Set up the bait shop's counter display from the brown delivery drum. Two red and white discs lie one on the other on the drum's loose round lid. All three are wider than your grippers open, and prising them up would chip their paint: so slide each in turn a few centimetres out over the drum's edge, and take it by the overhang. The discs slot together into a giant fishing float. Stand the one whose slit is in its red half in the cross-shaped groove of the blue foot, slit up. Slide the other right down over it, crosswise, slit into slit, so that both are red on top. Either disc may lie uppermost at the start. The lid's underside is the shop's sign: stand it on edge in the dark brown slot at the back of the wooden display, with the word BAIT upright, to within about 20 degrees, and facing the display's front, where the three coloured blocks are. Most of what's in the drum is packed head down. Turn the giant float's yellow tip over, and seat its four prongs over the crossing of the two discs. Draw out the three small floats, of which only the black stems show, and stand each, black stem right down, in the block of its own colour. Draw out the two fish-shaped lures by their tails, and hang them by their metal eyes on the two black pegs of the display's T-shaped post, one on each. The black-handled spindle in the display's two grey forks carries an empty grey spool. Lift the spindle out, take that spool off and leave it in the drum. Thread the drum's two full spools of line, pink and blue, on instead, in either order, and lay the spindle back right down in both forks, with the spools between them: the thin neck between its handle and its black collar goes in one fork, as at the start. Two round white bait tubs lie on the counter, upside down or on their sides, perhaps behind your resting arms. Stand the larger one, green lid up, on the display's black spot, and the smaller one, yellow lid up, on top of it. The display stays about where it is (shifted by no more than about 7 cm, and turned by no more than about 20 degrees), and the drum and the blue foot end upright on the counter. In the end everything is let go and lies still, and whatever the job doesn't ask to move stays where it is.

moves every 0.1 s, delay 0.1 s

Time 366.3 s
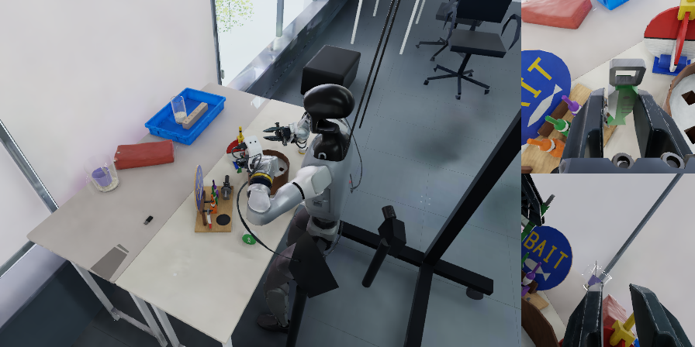C545 R500695502413468463486445582019e566677527 L477698462435554554574526562018e499671389

L484518470500475505490
L480516469503475506490
L480515469505476506490
L479515468508476505490
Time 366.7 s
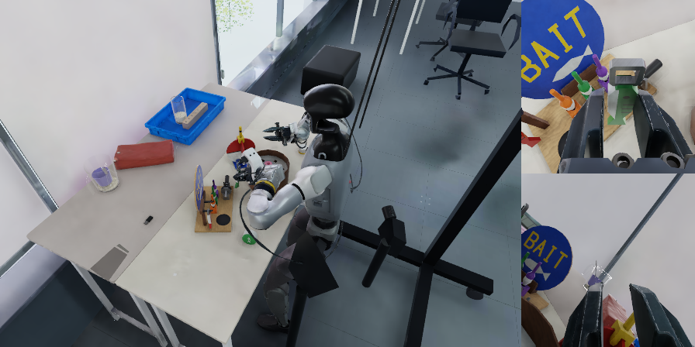C545 R500695502413468463486445582019e566677527 L473706451422552534553526581018e500676387

L479516469509477505490
L477517469511477504490
L478516471512479503490
L484509480509486503490
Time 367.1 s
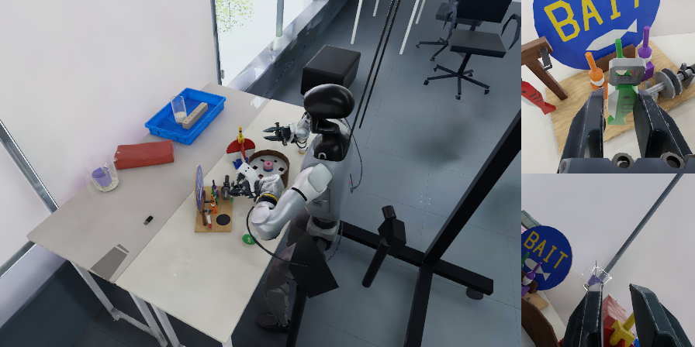C545 R500695502413468463486445582019e566677527 L467714440415549518530517594018e504682384

L486507484508489502490
L487507485507490502490
L488510483506489501490
L489507487505491502490
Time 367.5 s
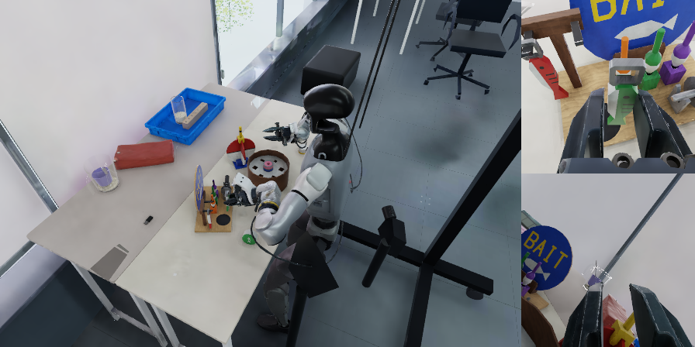C545 R500695503413468463486445582019e566677527 L464718435414549512518509598018e506684383

L492503491503494502490
L491501494502497502490
L490500496e504504498
L488501495e504504498
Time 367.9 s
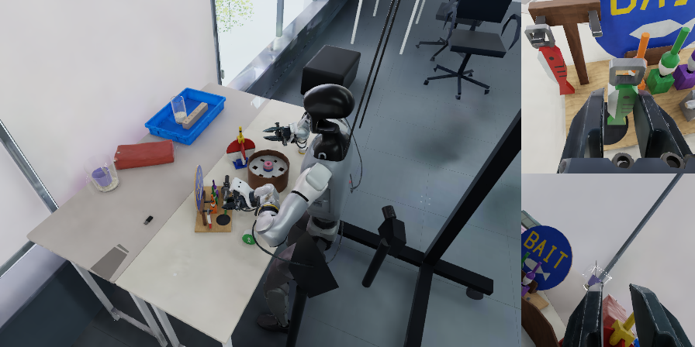C545 R500695503413468463486445582019e566677527 L463719434413549511515506599018e507686383

L488501495499498502490
L487500496500498502490
L489501496
L492500496
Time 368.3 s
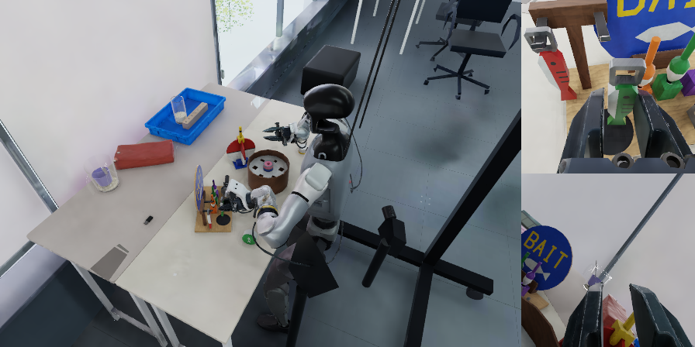C545 R500695503413468463486445582019e566677527 L460721433414549510514505599018e508686382

L494498497
L495497498
L496497498
L496497498
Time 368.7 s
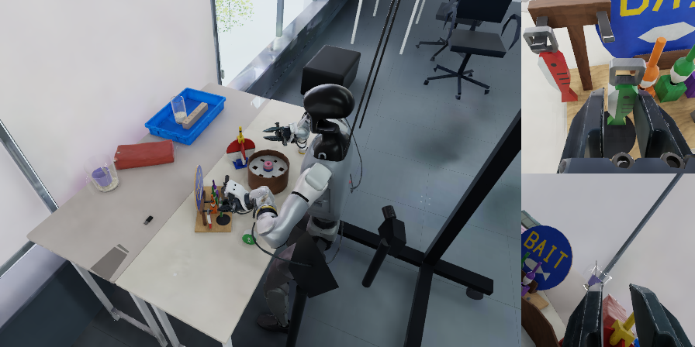C545 R500695503413468463486445582019e566677527 L459721432414549510514505599018e508686382

L496497498
L496497498
L496497498
L496497498
L497497498
L498498499
hold
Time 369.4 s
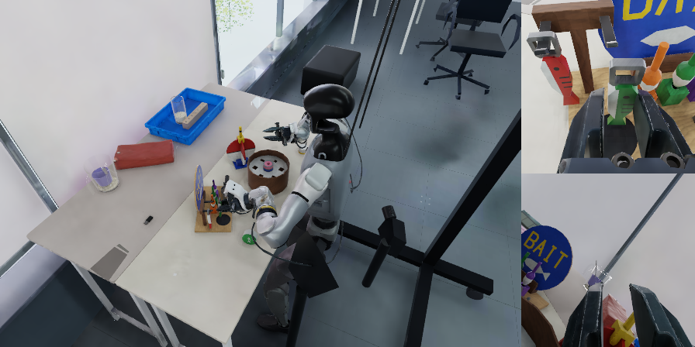C545 R500695503413468463486445582019e566677527 L459720432413549509513505599018e508686382

hold
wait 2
L497498499500500500490
L495498498501500498490
L493499497501500496490
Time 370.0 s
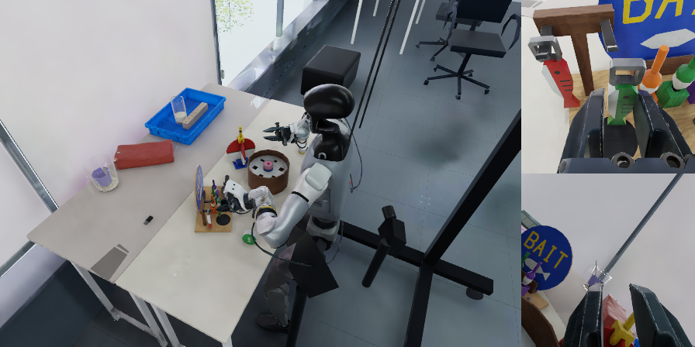C545 R500695503413468463486445582019e566677527 L457719432413549510514505599018e507685382

L493500497501500496490
L493501498501500497490
L494501499
L493502499
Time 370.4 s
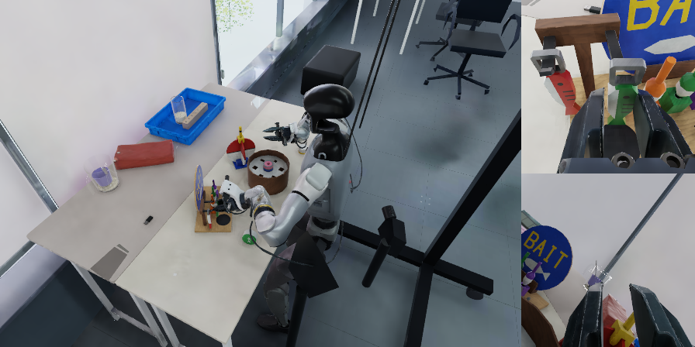C545 R500695503413468463486445582019e566677527 L455720432414551511514503599018e507684382

L493502499
L493502499
L493502500
L492502499
